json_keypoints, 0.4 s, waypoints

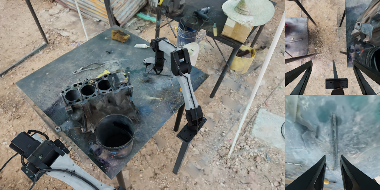R 419 -512 41, -1 1 -100, 51 -86 -2, 36. L 281 352 308, 47 0 -88, 0 -100 0, 98. Camera -174 332 1052, 41 -47 -78, -75 -66 0
{"right": {"points": [420.7, -514.0, 161.1, 404.8, -488.2, 41.7, 433.2, -536.7, 40.6]}, "left": {"points": [223.8, 352.5, 413.9, 280.8, 293.1, 308.5, 280.5, 411.3, 308.0]}}

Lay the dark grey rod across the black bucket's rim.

{"right": {"points": [423.4, -520.7, 129.2, 406.1, -496.0, 9.7, 435.6, -543.2, 8.7]}}
